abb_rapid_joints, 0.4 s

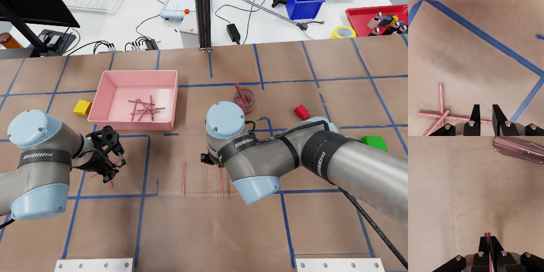R joints 115 -75 117 -132 -91 25, 402 -44 66, 0 0 -100, 0 -100 0, 6. L joints -78 -85 -134 -50 90 69, 388 319 89, 0 0 -100, -84 -54 0, 15. Camera 221 -17 704, 41 4 -91, -2 -100 -5
T_ROB_R: MoveAbsJ [114.7,-75.2,116.7,-132.2,-90.6,24.6], vmax, fine, tool0;
T_ROB_R: g_MoveTo 5.9;
T_ROB_L: MoveAbsJ [-78.3,-85.4,-134.4,-49.8,90.1,69.4], vmax, fine, tool0;
T_ROB_L: g_MoveTo 15.5;

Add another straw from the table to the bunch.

T_ROB_R: MoveAbsJ [125.5,-62.8,105.2,-133.0,-90.8,35.4], vmax, fine, tool0;
T_ROB_R: g_MoveTo 3.0;
T_ROB_L: MoveAbsJ [-59.5,-91.7,-125.8,-52.1,90.0,126.2], vmax, fine, tool0;
T_ROB_L: g_MoveTo 15.8;
